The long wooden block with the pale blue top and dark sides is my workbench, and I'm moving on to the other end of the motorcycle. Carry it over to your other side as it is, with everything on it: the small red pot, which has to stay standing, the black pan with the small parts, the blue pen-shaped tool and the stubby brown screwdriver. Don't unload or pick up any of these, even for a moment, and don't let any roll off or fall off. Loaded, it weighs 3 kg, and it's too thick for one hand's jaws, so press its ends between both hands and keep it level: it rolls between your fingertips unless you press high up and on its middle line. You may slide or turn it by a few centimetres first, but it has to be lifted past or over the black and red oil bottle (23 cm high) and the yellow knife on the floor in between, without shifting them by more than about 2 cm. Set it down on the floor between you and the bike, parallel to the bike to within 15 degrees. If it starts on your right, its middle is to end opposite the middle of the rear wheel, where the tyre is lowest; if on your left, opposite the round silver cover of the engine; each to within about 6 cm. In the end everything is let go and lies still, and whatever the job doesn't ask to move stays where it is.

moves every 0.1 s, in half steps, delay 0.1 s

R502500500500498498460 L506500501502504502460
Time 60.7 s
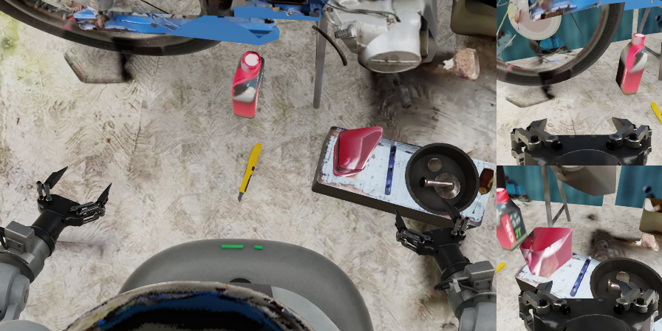C577 R583763293483558579598501521097e562693151 L415759303526558578595500468097e396680161

R504502500502496496460 L512502503504506502460
R512504501503490492460e544484498 L526506503507514505460
R516508500503488488460e556480500 L537508506509520507460
R522512500502484482460 L549508511513524509460
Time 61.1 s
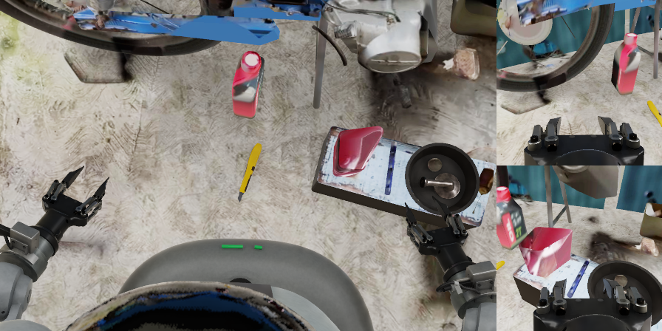C577 R585763293482557580597496525050e566691151 L419760303530555578592504462049e395681163

R524514500502480480460 L558512512515528511460
R530516501502480480471 L567514511515532513473
R534514503504480480486 L570516513517532512489
R536514502504480480500 L572516515517530510500
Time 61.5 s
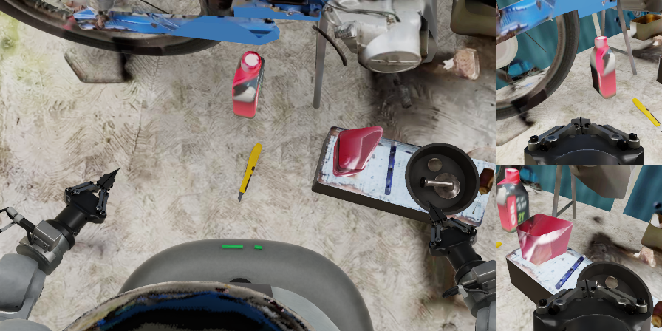C577 R590765294479558579591482537000e576689153 L431761306541549577581518445000e391684168

R538516502504480480500 L570520513515530511500
R524510502503488486500 L545512508509520507500
R526510501501488488500 L545512510509518507500
R530512503502484484500 L560514512513526511500
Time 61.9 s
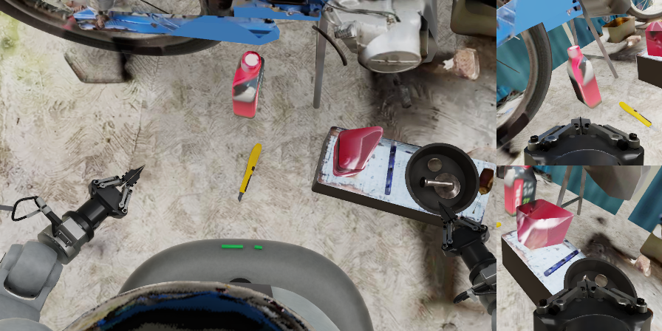C577 R595768294477558578583470547000e582688156 L443764309552545573569529433000e389689176

R528512503503488486500 L549510511511520507500
R528510503503488488500 L547512511511518507500
R532512503502484484500 L561518512513524509500
R528512503503488486500 L549512511511520507500
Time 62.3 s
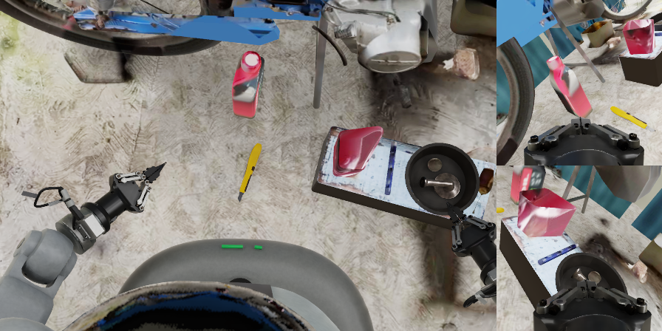C577 R600769295475559577574461554000e587688158 L455766311560542568555539426000e388693182

R528512503503488488500 L549514511509520507500
R532516503503484486500 L561518512511524511500
R532512503503488486500 L554512513511520507500
R530512501503488486500 L553514511511520507500
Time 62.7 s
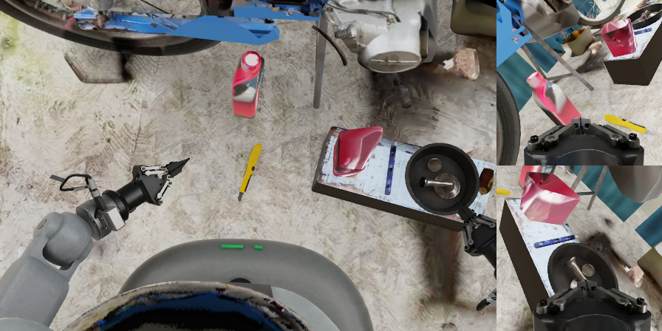C577 R606772296474560576564452560000e592687162 L466768314568541561541548423000e389699191

R530516501502484484500 L561520512513524509500
R530514503503488486500 L553514511511520507500
R530512503503488488500 L551518511509520507500
R532516503503484486500 L563520512513524509500
